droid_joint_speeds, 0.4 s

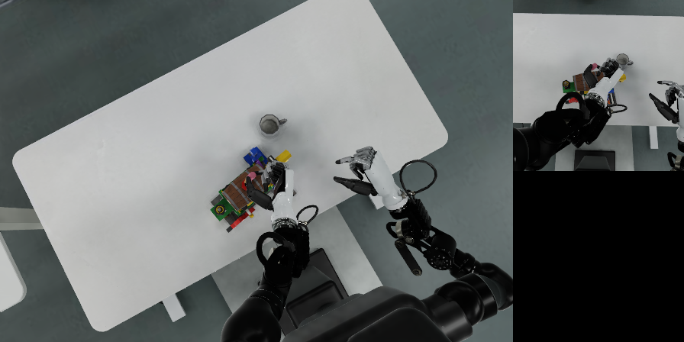R joints -16 -18 73 119 -111 -29 7, 356 -171 304, 38 90 22, 67 -43 60, 35, tips -67 130 180, -66 179 195, -65 125 143, -84 131 131, -103 137 120. L joints -137 -5 44 -102 105 -22 21, 447 9 254, 71 48 -51, 23 -85 -48, 14, tips 39 117 195, 42 166 209, 45 124 155, 66 127 146, 87 134 139. Camera 343 54 1395, 9 -5 -99, -48 -88 0

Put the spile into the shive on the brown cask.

[0.00, 0.00, 0.00, 0.00, 0.00, 0.00, 0.00, 0.55, 0.000, 0.000, 0.000, 0.000, 0.000, 0.000, 0.000, 0.000, 0.000, 0.000, 0.000, 0.000, 0.000, 0.000, 0.000, 0.19, -0.04, -0.07, 0.02, 0.09, -0.18, 0.08, 1.00, 0.000, 0.000, 0.000, 0.000, 0.000, 0.000, 0.000, 0.000, 0.000, 0.000, 0.000, 0.000, 0.000, 0.000, 0.000]
